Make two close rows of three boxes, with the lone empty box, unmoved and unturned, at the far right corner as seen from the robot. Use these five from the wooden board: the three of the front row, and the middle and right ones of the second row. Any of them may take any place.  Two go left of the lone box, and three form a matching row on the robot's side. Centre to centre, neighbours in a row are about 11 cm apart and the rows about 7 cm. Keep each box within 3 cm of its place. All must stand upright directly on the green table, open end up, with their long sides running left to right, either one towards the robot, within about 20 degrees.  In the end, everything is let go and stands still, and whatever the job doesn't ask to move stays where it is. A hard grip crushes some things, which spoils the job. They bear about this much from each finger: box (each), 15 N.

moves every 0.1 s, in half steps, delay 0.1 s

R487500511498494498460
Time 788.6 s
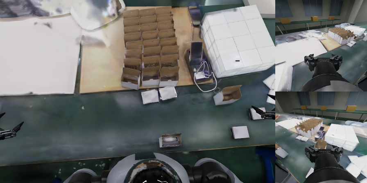C572 R646733317455557569584501554102e634705191 L356729298535555576591500458102e385704173

R471498522498490494460
R442500541493480488460
R423502554491474486460e541442550
R401502565489468485464e548432570
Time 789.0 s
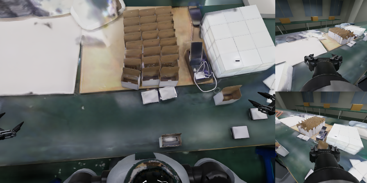C572 R639733323452561563579498561056e637702196 L356729298535555576591500458102e385704173

R395508563487464481476
R387508564489462479490
R385510560489464481500
R381516554489464481500
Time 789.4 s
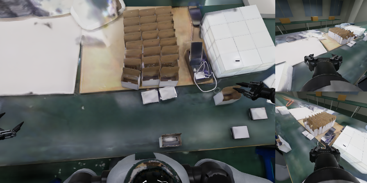C572 R618734336448572545561495579026e645690213 L356729298535555576591500458102e385704173

R381518552489464481500
R380522546489464481500
R380524542489466481500
R380528538491466478500
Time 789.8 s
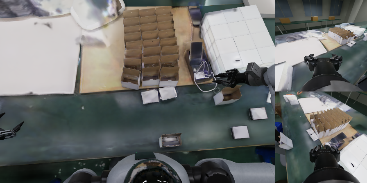C572 R593737346449582527539494592026e648682238 L356729298535555576591500458102e385704173

R380528534491464478500
R381530528489464481500
R381532526489466481500
R399532519491470482500
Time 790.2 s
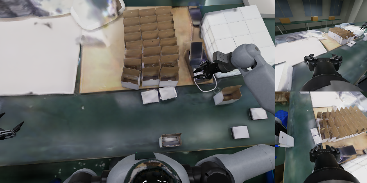C572 R569743353457590509514496599026e642674265 L356729298535555576591500458102e385704173

R415528512493474484500
R448520509495484490500
R466512504498490494500e470470538
R490508503e485474515
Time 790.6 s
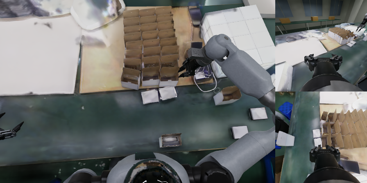C572 R553747355465594500498500600026e632669282 L356729298535555576591500458102e385704173

hold
hold
hold
hold
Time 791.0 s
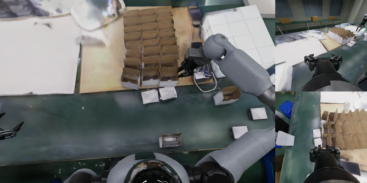C572 R553748355466594499497500600026e631667284 L356729298535555576591500458102e385704173

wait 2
R492522498
R484544495
R475576485
R469592486
R469590486e479516529
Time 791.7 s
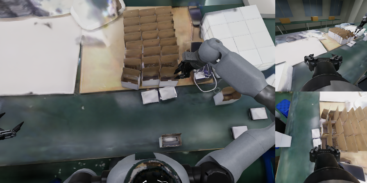C572 R549760355466594501498499600026e629670286 L356729298535555576591500458102e385704173

R471578489e479510527
R482558495
R488546495
R494524496498502498479
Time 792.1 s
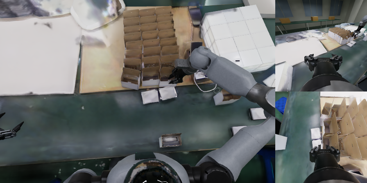C572 R544773354466594500497499600026e626672291 L356729298535555576591500458102e385704173

R498510496498500498479
R498502500500500500486
hold
hold
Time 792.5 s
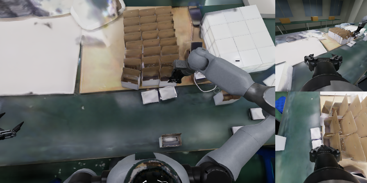C572 R544774354466594499497500600002e626673291 L356729298535555576591500458102e385704173

hold
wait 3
R500500498500500500512
R500500498500500500512
hold
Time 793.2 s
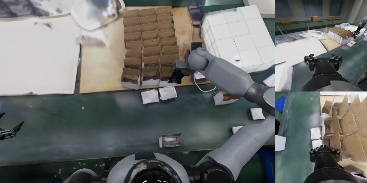C572 R543774354466594499498500600007e626673291 L356729298535555576591500458102e385704173

R502500502500500500494
R502500502500500500492
R500500502500500500495e496490502
Re496490502
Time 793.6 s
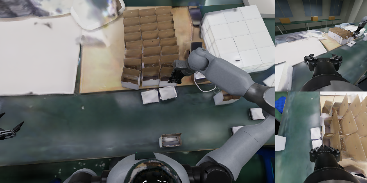C572 R544774354466594499498500600002e626673291 L356729298535555576591500458102e385704173

hold
hold
hold
R500498500506500500500
R500498498514500501500
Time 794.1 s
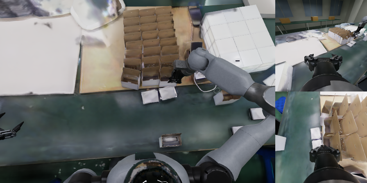C572 R543774354466594500498499600002e626672291 L356729298535555576591500458102e385704173

R502490496514500501500
R502482494508498502500
R506472496500498500500
R512468493494500500500e498470498
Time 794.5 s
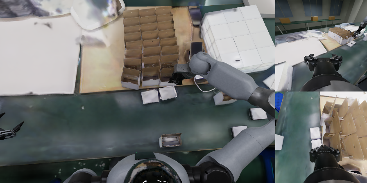C572 R544772353466594506497493600002e629672288 L356729298535555576591500458102e385704173

R514470497490502501500e492468502
R516476497488500499500
R510486499494500498500
R502494504
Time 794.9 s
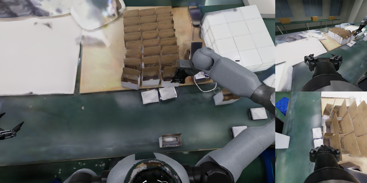C572 R547767352466594499497500600002e628667288 L356729298535555576591500458102e385704173

hold
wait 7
R513500483
R528500468498500502500
R553502443
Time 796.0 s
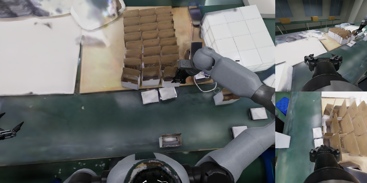C572 R548767350466594499497500600002e630667285 L356729298535555576591500458102e385704173

R568502424
R575500406
R577498398500496502500
R577498396
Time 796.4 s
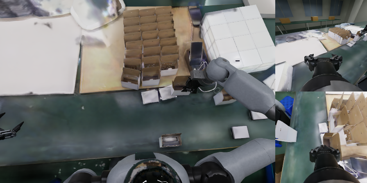C572 R565767333466594499496500600002e641671264 L356729298535555576591500458102e385704173

R577498398500496502500
R577498402
R581498406500498502500
R590498415
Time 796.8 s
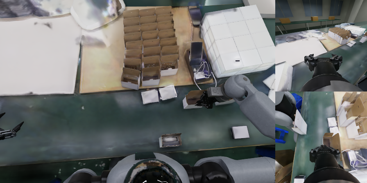C572 R580767315466594497493501600002e648680240 L356729298535555576591500458102e385704173

R596498427502498502500
R608498452
R621498472500500502500
R628504499
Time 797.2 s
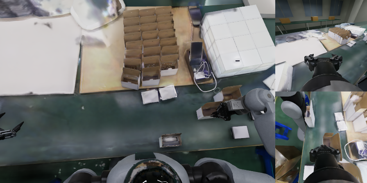C572 R603767301465594497490500599002e646692218 L356729298535555576591500458102e385704173

R629510515
R613522526
R598532531
R563538523
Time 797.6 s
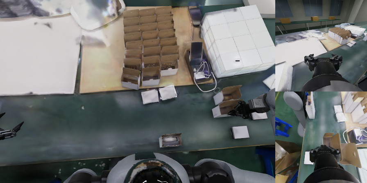C572 R625770306465594497490499600002e647688219 L356729298535555576591500458102e385704173

R541542514
R518534503e503480518
R510524497
R504512496500500498524
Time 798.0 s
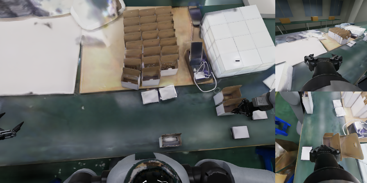C572 R630777308465594497491500600002e648686223 L356729298535555576591500458102e385704173

R502504500500500498524
R502500498500500500517
R502500498500500500505
hold
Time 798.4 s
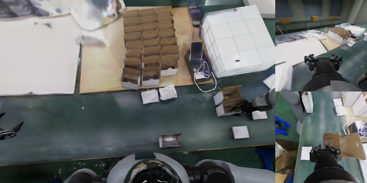C572 R630778308466594497491500600024e648685223 L356729298535555576591500458102e385704173

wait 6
R502480500504500500500
R502462502508500500500
R498432506514500501500
R494414504518500503500
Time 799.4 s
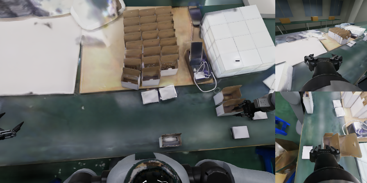C572 R631772307466594500491497600025e647686219 L356729298535555576591500458102e385704173

R466416506522500503500
R438426501520500501500e487496445
R406442503520498501500e487486451
R390458504520498501500
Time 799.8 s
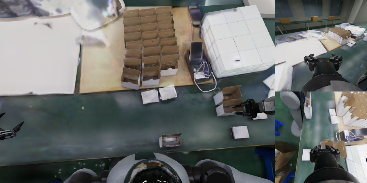C572 R621755308465592515493481598025e645688210 L356729298535555576591500458102e385704173

R381472516508496502500
R379478532498496500500
R383484552494494498500e525472597
R387488556494494498500e522470611
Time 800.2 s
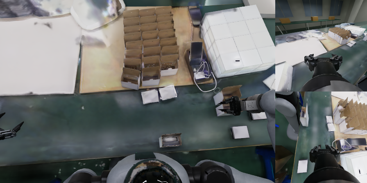C572 R601751313464592517493480598025e645687213 L356729298535555576591500458102e385704173

R391494560492496498500
R393496560492496500500
R393496564492496500500
R395498563492496498500
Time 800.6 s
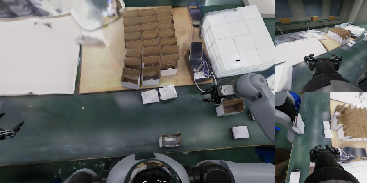C572 R576750326465593510491486599025e647681241 L356729298535555576591500458102e385704173

R395498563492496498500
R395498561492498498500
R397498563492498498500
R395496563492498500500e440466625
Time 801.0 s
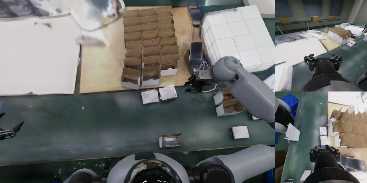C572 R558749337466594505490491599025e642678265 L356729298535555576591500458102e385704173

R397496565492500500500e430460618
R403496567492500496500
R413498561494498498500
R423498552494498498500
